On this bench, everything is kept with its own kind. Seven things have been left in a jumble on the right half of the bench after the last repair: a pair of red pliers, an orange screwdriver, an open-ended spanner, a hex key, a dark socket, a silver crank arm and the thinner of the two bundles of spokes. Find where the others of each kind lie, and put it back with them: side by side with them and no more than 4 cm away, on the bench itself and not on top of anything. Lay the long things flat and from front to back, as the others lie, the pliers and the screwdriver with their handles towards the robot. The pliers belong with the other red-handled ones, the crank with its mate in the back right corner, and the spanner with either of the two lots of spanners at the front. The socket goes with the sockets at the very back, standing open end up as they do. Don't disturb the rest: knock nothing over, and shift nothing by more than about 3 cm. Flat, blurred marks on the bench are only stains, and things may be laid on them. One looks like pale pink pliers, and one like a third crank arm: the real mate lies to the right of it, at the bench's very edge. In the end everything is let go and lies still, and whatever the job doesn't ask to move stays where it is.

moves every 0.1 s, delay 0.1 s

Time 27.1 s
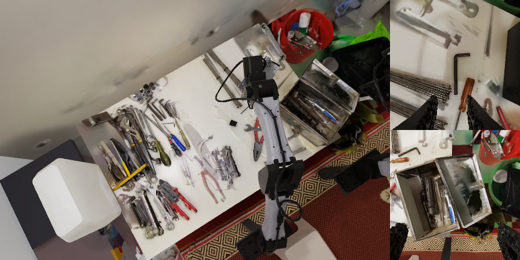C579 R635684327477591535585501552094 L559733343530585543583499445032

L513546531502498506490
L515552526500498505490
L513547522501498505495
L505532516502497504500
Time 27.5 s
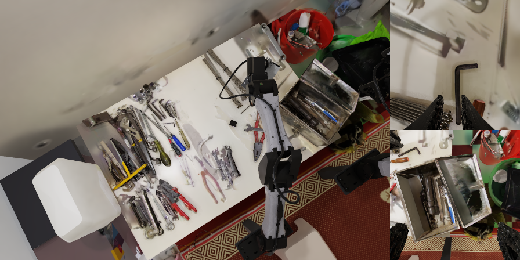C579 R635684327477591535585501552094 L565750348528587540582500443019

L499525511502497503500
L497527498497496502500
L497532488491497501500
L497528488491497501500
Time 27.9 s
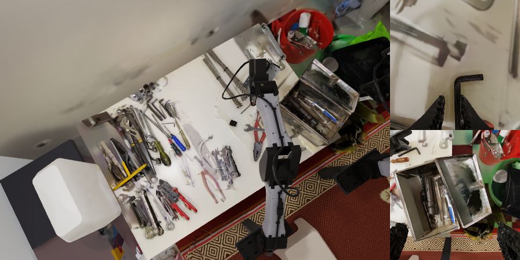C579 R635684327477591535585501552094 L566756350527587541582501443018

L497520491493497501500
L497513493495497502500
L497510493495497502500
L497510493495497502500
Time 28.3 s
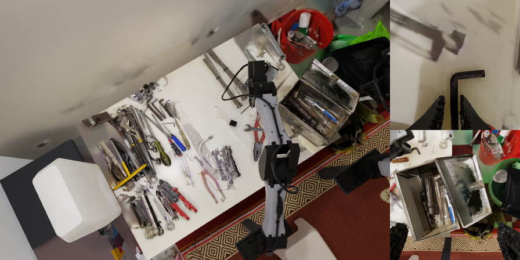C579 R635684327477591535585501552094 L566758349527588540582500443018

L497510493495497502500
L497510493495497502500
L498509493495498502500
L498509494496498502500
L498509494496499502500
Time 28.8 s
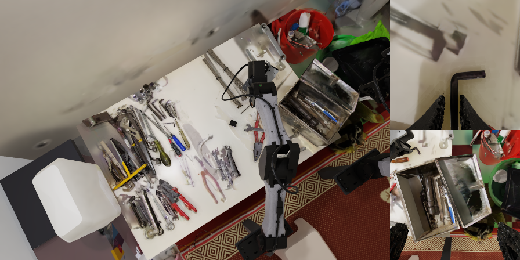C579 R635684327477591535585501552094 L566758349527588540583499444018

L498508494497499502500
L498508494497499502500
L498509494496499502500
L498509494496499502500
L498509494497499502500
L498509494497500502500
L498509494497500502500
L498509494496500502482
L498509494496500502482
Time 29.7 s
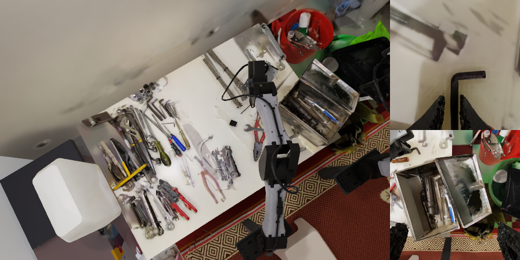C579 R635684327477591535585501552094 L565758350526588540584501445007

L500508493496500501494
L501508493496500500494
L501508493496500500494
L501508493496500500494
L500476491498500500494
L498444489500500501494
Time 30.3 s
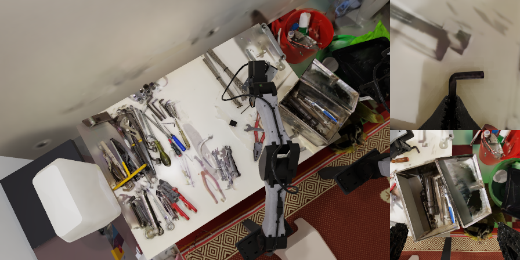C579 R635684327477591535585501552094 L565758349526588540584501445008

L494434484498496501494
L491424485500493500494
L470418495505483501494
L450413506511474502494
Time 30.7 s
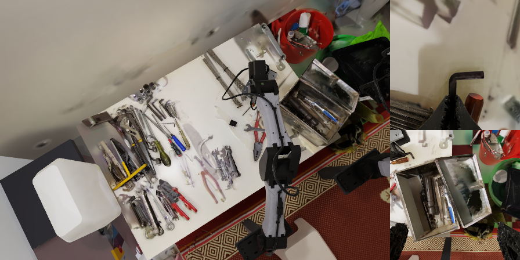C579 R635684327477591535585501552094 L564756339522595524587493450007

L428414513515466503494
L408419513517460504494
L398422512519456505494
L398423512521454506494
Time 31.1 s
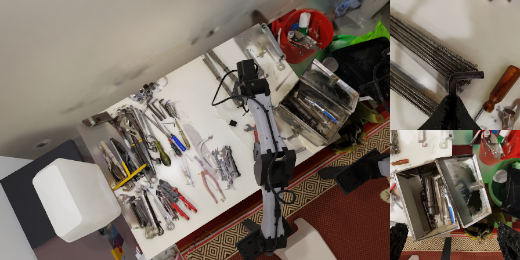C579 R635684327477591535585501552094 L541750335508596526599497483007

L404429510521455507494
L407434509522456508494
L406448511523459508494
L401460515524461509494
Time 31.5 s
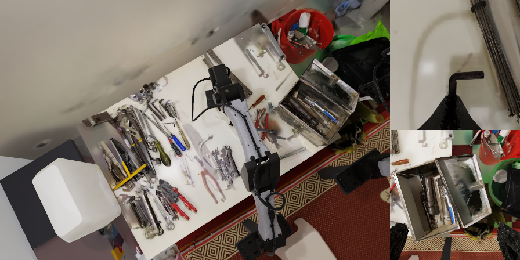C579 R635684327477591535585501552094 L515748329491596525597502526007

L400464522527466510494
L401469527529471511494
L425486525524479510494
L447496523519485508494
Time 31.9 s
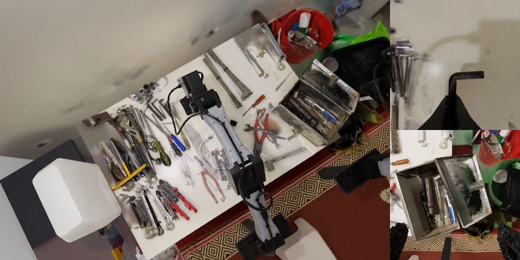C579 R635684327477591535585501552094 L490751327477593529584503555007

L471499519514492506494
L484503513509495503494
L488494513509497503494
L486484517511498505494
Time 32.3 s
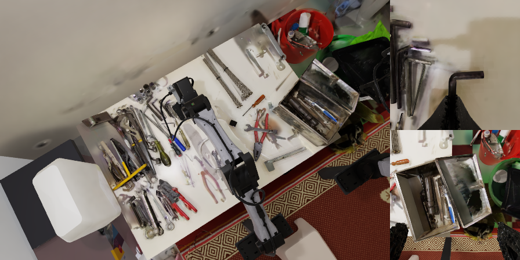C579 R635684327477591535585501552094 L487758326476593527580503560007

L486482517511499505494
L486482517510499505494
L487482516510499505494
L488482516510499505494
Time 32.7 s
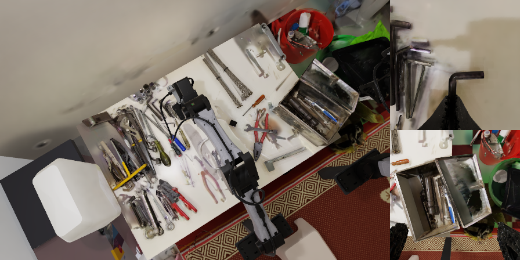C579 R635684327477591535585501552094 L487758326476593527580503560007

L488483517510499505494
L489483515509499504494
L491483513508499504494
L493485510506500503494
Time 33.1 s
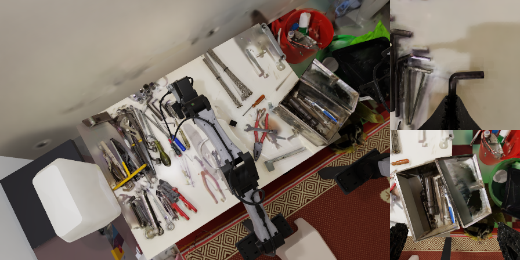C579 R635684327477591535585501552094 L485757328474591531579502561007

L494487507505500502494
L496488504503500501494
L497490503
L498490502
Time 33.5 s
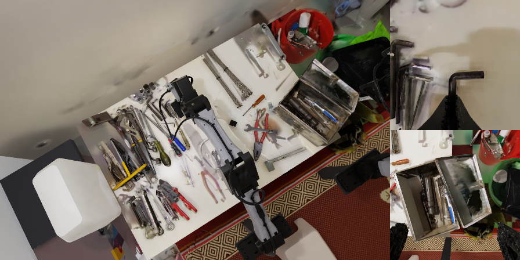C579 R635684327477591535585501552094 L485756330473590533579502561007

L498491502
L498493501
L499495500
L500497498
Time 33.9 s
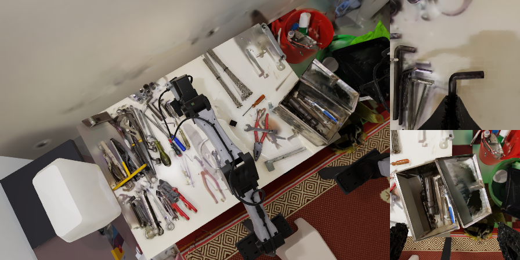C579 R635684327477591535585501552094 L484754331471589535579501561007

L502501497
L503502497
L503502498
L502501498
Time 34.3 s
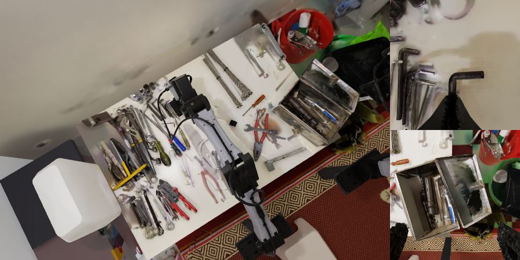C579 R635684327477591535585501552094 L483754330471589534579502561007

L502501499
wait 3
L500505503501504501494
L499510507502507502494
L500515505502507501494
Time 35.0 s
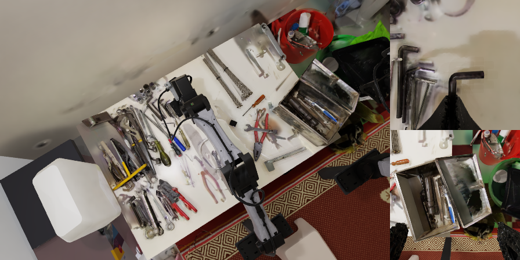C579 R635684327477591535585501552094 L484755330472590534580502561007

L500517503501507500494
L499513503501505500494
L497507504502504501494
L497506504502503501494
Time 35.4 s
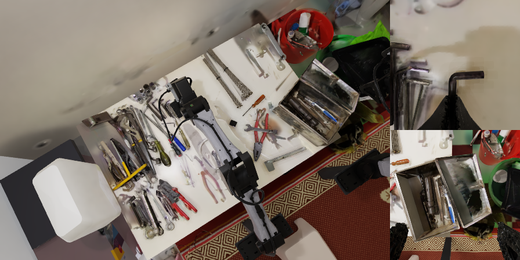C579 R635684327477591535585501552094 L484757330474590535582501558007

L498507503501503501494
L499507502
L499507502
L499507502
